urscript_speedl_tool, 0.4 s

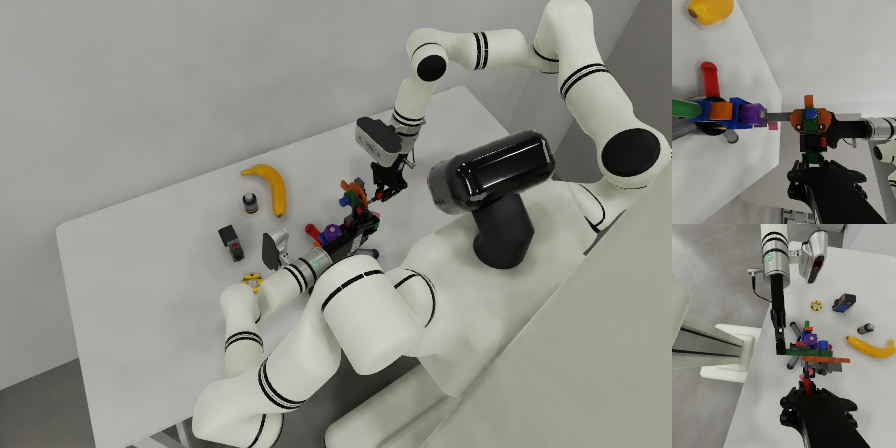R 100 818 625, -16 98 -13, -62 1 79, 13. L 72 818 541, 72 17 67, 13 -99 11, 22. Camera 1035, 0 83 56, 100 0 0

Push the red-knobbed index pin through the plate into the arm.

speedl(in_tool([0.011, 0.002, 0.002, 0.00, 0.00, 0.00]), a=5) # right
rq_move(255) # right
speedl(in_tool([0.000, 0.000, 0.000, 0.00, 0.00, 0.00]), a=5) # left
rq_move(255) # left
